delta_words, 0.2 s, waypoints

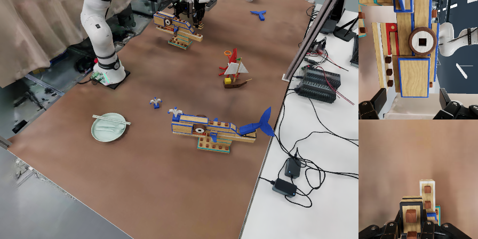R 122 731 1294, 0 100 -1, -52 0 -85, 32. L -83 756 1489, -68 1 -73, 0 -100 -1, 84. Camera 901, -1 82 57, 100 1 0

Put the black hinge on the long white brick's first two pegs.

R left 6 up 1 tipaway 0 close 32 L right 0 tipaway 0 open 1
